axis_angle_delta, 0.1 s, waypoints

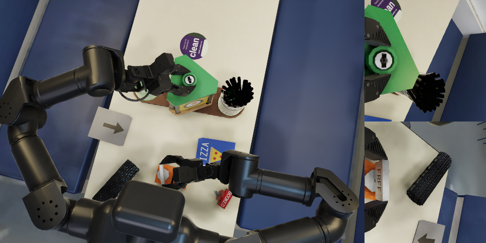R 157 6 90, -23 67 -71, 95 32 -1, 72. L 488 -13 227, 37 -60 -71, -85 -53 0, 50. Camera 166 -68 1259, 17 4 -98, 22 -98 -1

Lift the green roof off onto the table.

right position: 0.0 0.0 0.0; rotation: 0.15 -0.62 -0.77 0.7; gripper: 3.0
left position: 0.0 0.0 0.0; rotation: 0.01 -0.05 1.00 9.5; gripper: 3.0
